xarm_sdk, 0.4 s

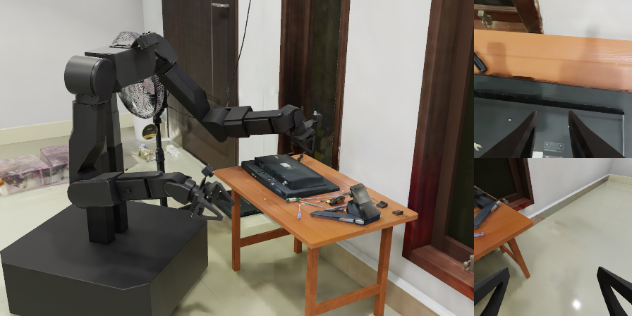R 449 -228 104, 94 1 -34, 0 -100 -1, 99. L 559 354 113, 29 36 -88, 79 -62 1, 34. Camera 985 -1606 805, -32 88 -34, 94 34 0
right.set_servo_cartesian([448.7, -227.9, 104.4, -178.6, -70.2, -1.2])
right.set_gripper_position(840)
left.set_servo_cartesian([559.4, 353.6, 112.9, 179.7, -27.8, 51.9])
left.set_gripper_position(288)

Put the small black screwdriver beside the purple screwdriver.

left.set_servo_cartesian([536.8, 406.7, 104.0, 180.1, -27.2, 62.8])
left.set_gripper_position(300)
